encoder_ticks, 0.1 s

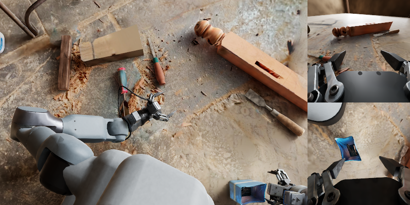R joints -131 22 73 110 -8 19 -65, 202 -424 249, 0 29 -96, 96 28 9, 101. L joints 59 -44 41 -91 -33 -22 -24, 375 66 140, 79 -50 -35, -53 -85 1, 100. Camera 110 29 1431, 17 8 -98, 42 -91 0
556,2296,2875,3295,1957,2260,1307,101,2714,1544,2514,1015,1670,1798,1773,100

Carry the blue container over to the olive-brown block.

545,2295,2885,3309,1934,2281,1290,101,2717,1547,2511,1018,1682,1796,1779,101
